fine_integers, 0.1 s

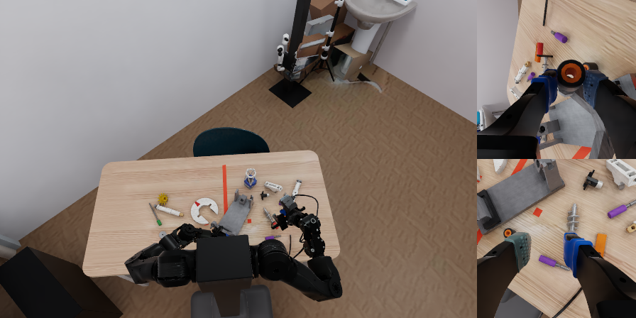R 220 -222 207, 48 42 -77, 48 -86 -17, 32. L 150 -4 127, -5 -86 -51, -32 50 -81, 25. Camera -162 -38 1334, 50 -3 -86, -8 -100 -1
22036,-22162,20666,-26162,-5959,-8566,3178,14959,-394,12742,3794,-25364,14287,2549

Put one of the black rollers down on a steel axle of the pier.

22032,-22154,20659,-26160,-5963,-8562,3191,15350,-692,12507,3778,-25376,14299,0
